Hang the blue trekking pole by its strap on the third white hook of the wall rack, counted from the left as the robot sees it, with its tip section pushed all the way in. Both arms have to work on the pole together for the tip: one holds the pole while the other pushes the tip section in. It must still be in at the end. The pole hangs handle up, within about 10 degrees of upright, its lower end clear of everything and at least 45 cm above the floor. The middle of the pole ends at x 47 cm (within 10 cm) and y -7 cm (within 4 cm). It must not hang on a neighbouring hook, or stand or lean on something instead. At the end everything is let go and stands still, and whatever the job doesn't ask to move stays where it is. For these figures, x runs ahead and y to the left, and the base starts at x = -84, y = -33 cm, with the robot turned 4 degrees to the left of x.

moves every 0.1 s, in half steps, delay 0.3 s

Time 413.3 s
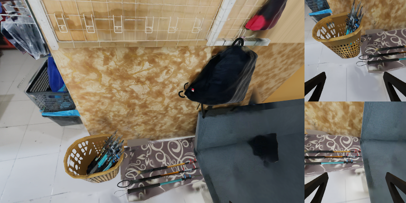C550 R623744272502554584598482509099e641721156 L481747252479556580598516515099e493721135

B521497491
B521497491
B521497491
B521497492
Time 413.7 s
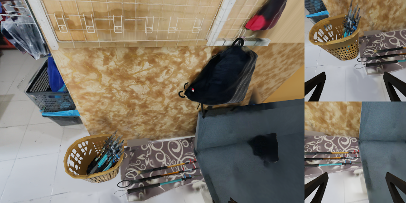C550 R625744275503554584598482508099e642721159 L483747257480556580598516513099e493721141

B521496492
B521496492
B521496491
B521497491
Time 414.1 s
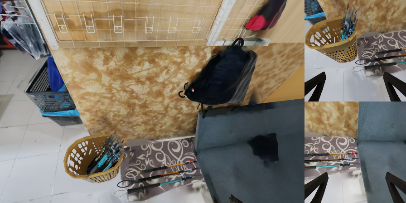C550 R628744279505554584598482506099e642721163 L486747264481556581598516511099e494721147

B521497491
B521497491
B521497491
B521497492
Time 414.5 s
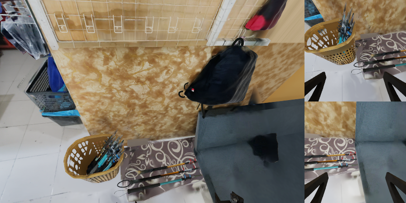C550 R631744283506554584598482504099e643721167 L489747270483556581598516510099e494721154

B521497492
B521496492
B521496491
B521496491
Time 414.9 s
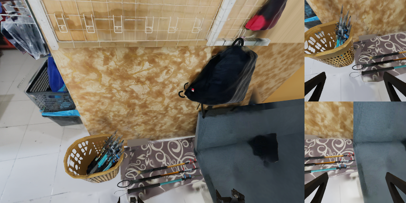C550 R634744287508554584598482502099e644721170 L491747277484556581598516508099e495721160

B521497491
B521497491
B521497492
B521497492
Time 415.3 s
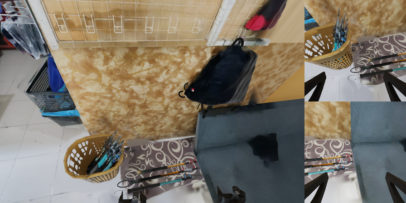C550 R637744291509554584598482501099e645721174 L494747283486556582598516506099e496721166

B521497492
B521497491
B521497491
B521496491
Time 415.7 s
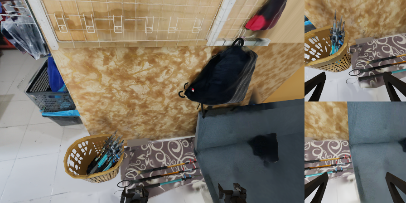C550 R641744295510554584598482499099e646721178 L497747290487556582599516505099e497721173

B521496491
B521496492
B521497492
B521497492
